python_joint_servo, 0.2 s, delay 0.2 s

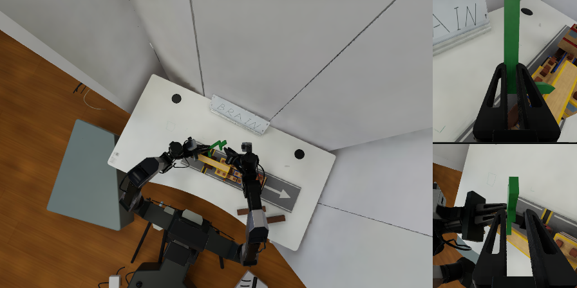R joints 29 119 -105 20 25 30, 442 -15 266, 39 73 -56, 33 -68 -66, 24. L joints -20 120 -41 -69 -33 -4, 416 79 177, 56 -80 -21, -77 -60 24, 14. Camera 330 -4 1430, 10 4 -99, 41 -91 0
right.servo_j([0.506, 2.078, -1.836, 0.348, 0.442, 0.521])
right.gripper.move(0.024)
left.servo_j([-0.352, 2.102, -0.716, -1.211, -0.575, -0.061])
left.gripper.move(0.014)

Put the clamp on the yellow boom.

right.servo_j([0.529, 2.141, -1.926, 0.383, 0.419, 0.530])
left.servo_j([-0.352, 2.107, -0.712, -1.216, -0.578, -0.056])
left.gripper.move(0.000)
